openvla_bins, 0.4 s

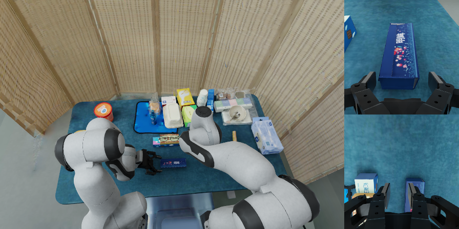R 126 164 1121, -2 54 84, 8 84 -54, 28. L -74 306 1221, 84 25 49, 7 84 -54, 76. Camera 1225, 3 -54 -84

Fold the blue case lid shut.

128 127 128 128 128 128 82 90 107 81 128 128 128 227
